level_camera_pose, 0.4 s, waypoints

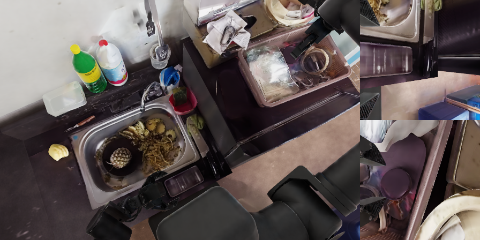R 426 750 489, -3 100 4, 77 0 64, 53. L -26 1042 38, 63 71 32, 45 0 -89, 102. Camera 1134, 0 96 30, 100 0 0
R607687372497600504577500564053 L494760259563571532545500411102

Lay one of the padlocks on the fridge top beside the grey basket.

R607687372497600504577500564052 L494760259563571532545500411103
